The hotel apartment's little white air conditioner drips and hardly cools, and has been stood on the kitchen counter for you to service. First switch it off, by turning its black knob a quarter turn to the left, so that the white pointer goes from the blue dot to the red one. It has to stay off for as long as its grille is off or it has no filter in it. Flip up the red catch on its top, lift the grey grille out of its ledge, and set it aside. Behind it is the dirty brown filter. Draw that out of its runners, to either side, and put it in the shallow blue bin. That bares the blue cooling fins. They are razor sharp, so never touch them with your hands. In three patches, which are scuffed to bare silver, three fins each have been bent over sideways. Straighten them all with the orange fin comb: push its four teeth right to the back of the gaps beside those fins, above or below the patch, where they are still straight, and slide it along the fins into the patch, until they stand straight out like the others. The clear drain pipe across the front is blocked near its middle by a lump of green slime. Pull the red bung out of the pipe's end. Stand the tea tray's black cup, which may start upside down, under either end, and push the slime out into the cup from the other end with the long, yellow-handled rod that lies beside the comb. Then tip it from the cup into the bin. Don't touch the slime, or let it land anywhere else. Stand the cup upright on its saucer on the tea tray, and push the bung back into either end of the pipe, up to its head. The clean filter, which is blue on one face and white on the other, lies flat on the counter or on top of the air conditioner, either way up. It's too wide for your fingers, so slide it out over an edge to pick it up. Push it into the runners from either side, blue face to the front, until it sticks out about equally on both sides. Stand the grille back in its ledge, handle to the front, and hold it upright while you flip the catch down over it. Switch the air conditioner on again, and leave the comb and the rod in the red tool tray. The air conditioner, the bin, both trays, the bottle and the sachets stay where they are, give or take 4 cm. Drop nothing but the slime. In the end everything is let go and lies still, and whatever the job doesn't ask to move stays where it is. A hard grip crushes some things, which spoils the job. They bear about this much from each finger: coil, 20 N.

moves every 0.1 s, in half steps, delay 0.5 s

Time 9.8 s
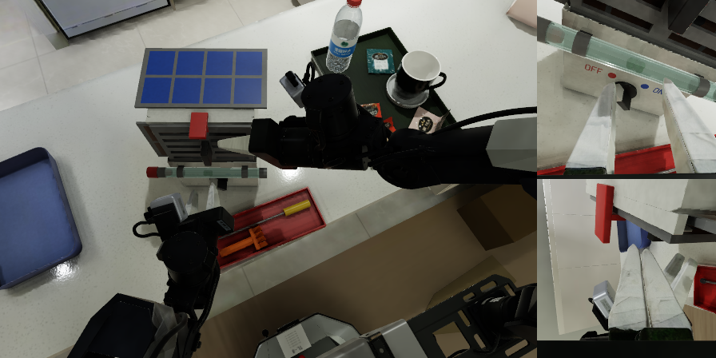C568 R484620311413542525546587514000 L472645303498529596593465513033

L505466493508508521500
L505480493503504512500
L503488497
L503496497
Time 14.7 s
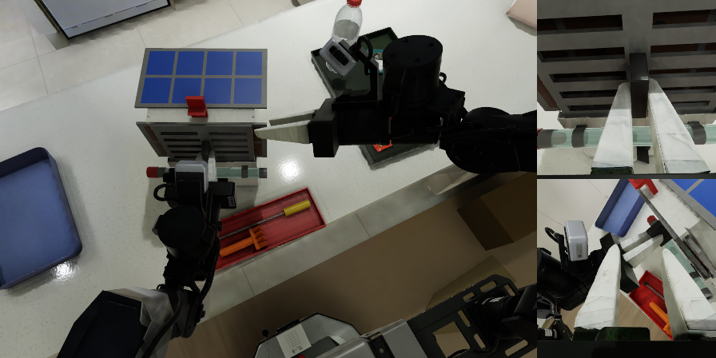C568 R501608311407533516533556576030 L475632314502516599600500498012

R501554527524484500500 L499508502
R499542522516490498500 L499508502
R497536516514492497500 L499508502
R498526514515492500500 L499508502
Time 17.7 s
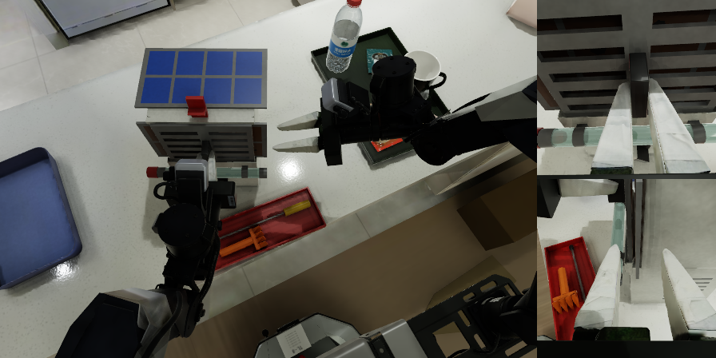C568 R504631320404527502502501600030 L475632314501519598600500498012

R497492501 L490478443498498499490
R498494499 L485492439490498498490
R529494499 L471506450481496494490
R559496500 L461516465473496492490
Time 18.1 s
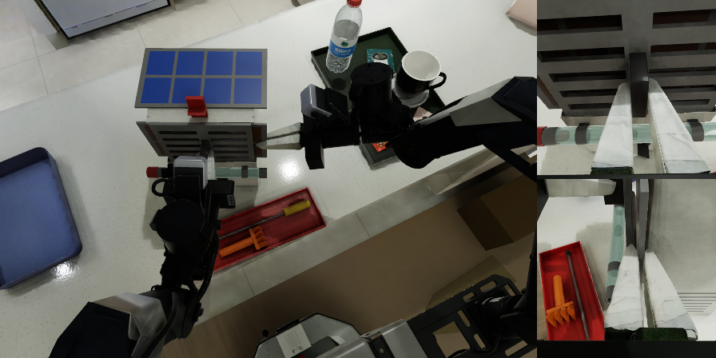C568 R498633320404527502503500600004 L475630313501520598600500499012

R551496498 L470506483483498495490
R553496499 L468500488485494495490
R564496498 L470506485479494493490
R563496497 L471504485481496494490
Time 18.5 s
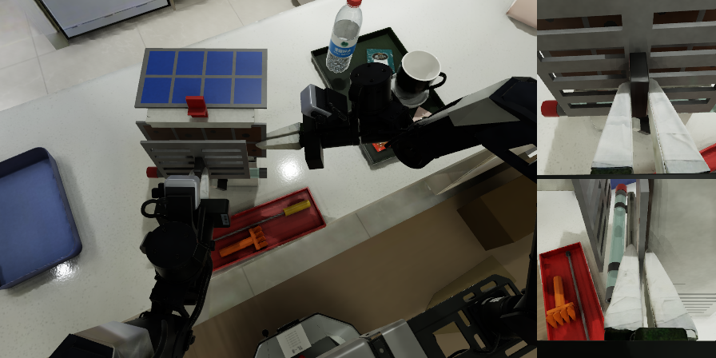C568 R498633320404526502502501600004 L473631303501526596600499500012

R563496497 L465502485482494496490
R569498497 L464506482478494495490
R563498497 L469502486481496494490
R563498497 L469502486481496494490
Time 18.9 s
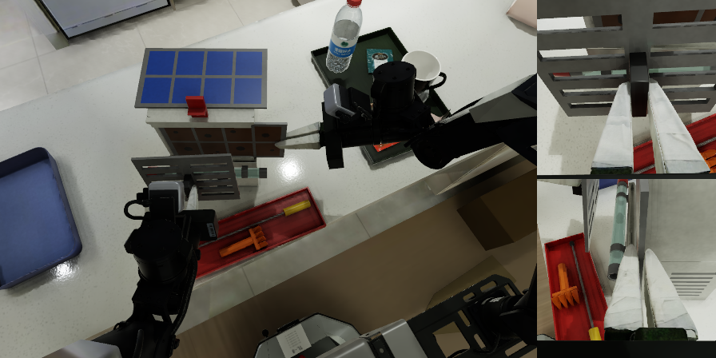C568 R508633320403526502502501600004 L467638299500544590600496502012

R570500495 L466506483476496494490
R561498496 L469502486482496496490
R561496496 L468500488482494496490
R569496497 L469506482476494494490
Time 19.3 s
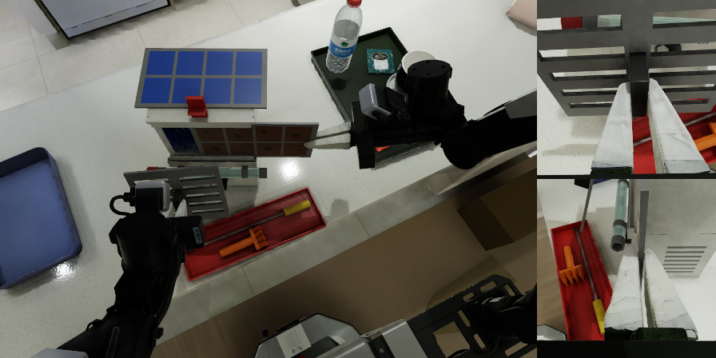C568 R520633320403526502502500600004 L461644295499561580600494506012

R559496500 L473506486480496496490
R553496499 L471510485476494496490
R557496499 L470522478467492495490
R554496497 L466526472463492495490
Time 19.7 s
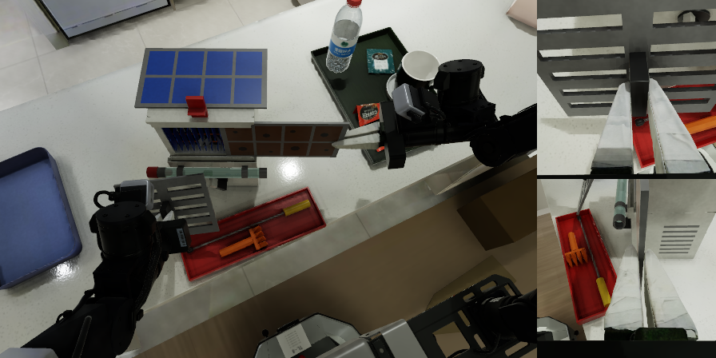C568 R532633319403526502502500600004 L455648291499574568599492510012

R541496501 L466526472463490495490
R521496502 L467520470462490497490
R507496503 L467518470462490497490
L466516468462492497490
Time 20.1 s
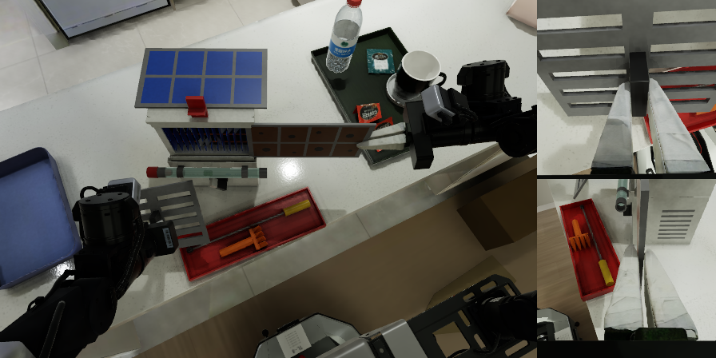C568 R543633319403526501501499600004 L450651286499585553598491515012

L464514467463492495490
L464512462463492495490
L465510461463492495490
L477504477477496497490
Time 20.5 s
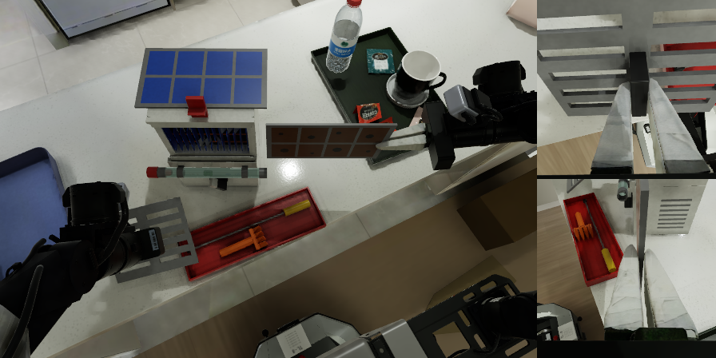C568 R550633319404526502502500600004 L444657279500596527597494524012

L484510482484496497490
L486514481484496497490
L487518479481498498490
L491520490489498500490
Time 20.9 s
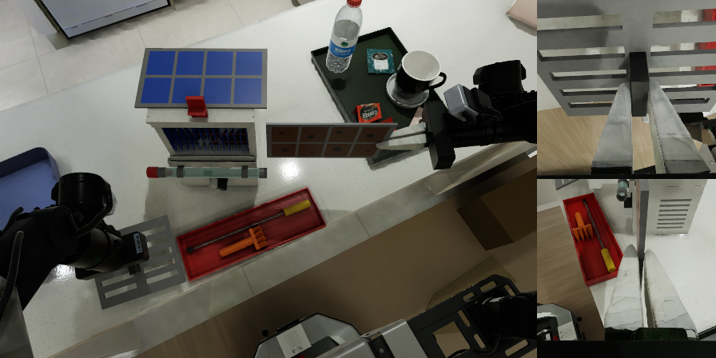C568 R550633319404526502502501600004 L437661271502600500595498531012

L496518498
L500514500
L499514497
L500514496
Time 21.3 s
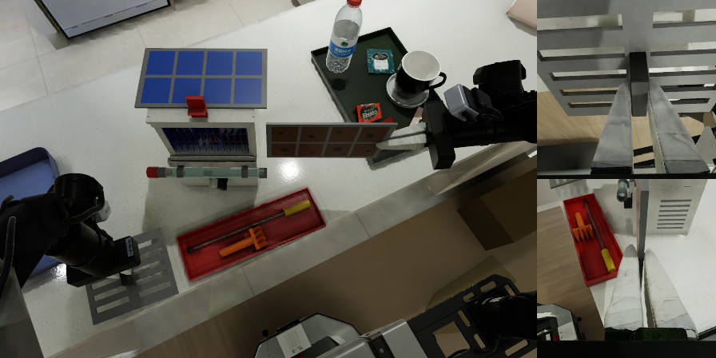C568 R550632319403526502502501600004 L434663267505599486594500534012

L499514497
L501514498
L499508497
hold
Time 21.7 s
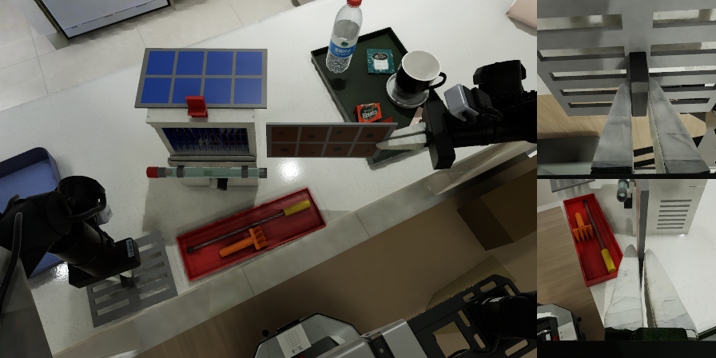C568 R550632319403526502502501600004 L433667267505599484594501535012

hold
hold
hold
hold
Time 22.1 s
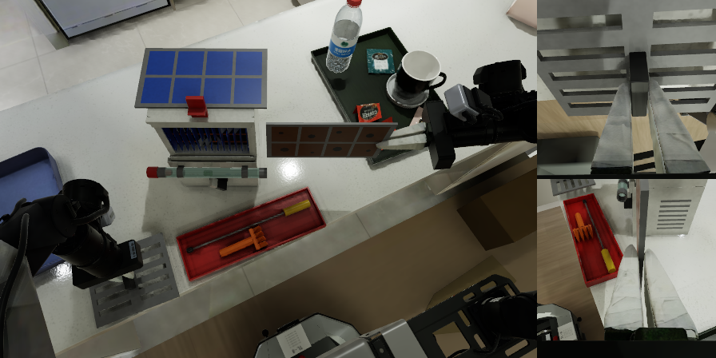C568 R550632319403526502502500600004 L433669266505598484594501535012

hold
hold
R502488495500498504497 L502512501
R502474490499496506497 L502526501
R477474479496484505497 L501534498
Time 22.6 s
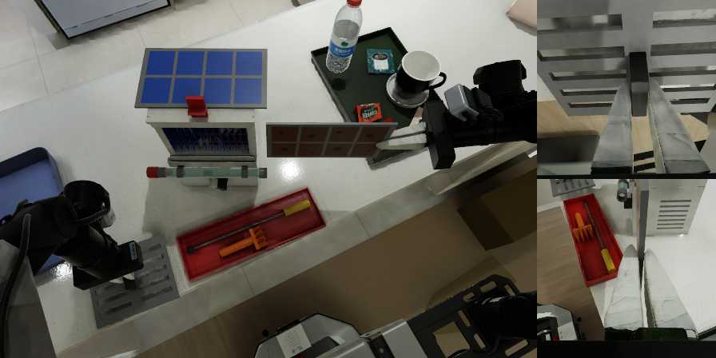C568 R550632319403526502502500600004 L433670266505598483594501535012

R452480470490474502497 L502540496
R432498466486470498497 L502528496498502499523
R428512471485472494497 L502514496498502499523
R438516477489478491497 L501506498498500499518
R436516481489478491497 L501504498
